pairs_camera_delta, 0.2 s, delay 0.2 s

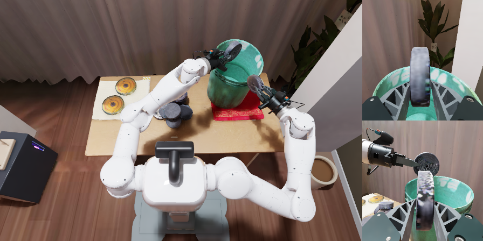R 364 -156 1022, -51 -72 48, 86 -47 20, 20. L 227 -325 1075, 75 -47 46, 64 69 -35, 25. Camera 1238, -2 -47 -88

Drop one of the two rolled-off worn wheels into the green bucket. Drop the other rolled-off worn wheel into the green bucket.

R: position x=-2 y=-5 z=-4 rotation rx=+0.1 ry=-0.1 rz=+0.0 grip=-20 | L: position x=+12 y=-5 z=+0 rotation rx=+0.5 ry=+0.5 rz=-0.2 grip=-25
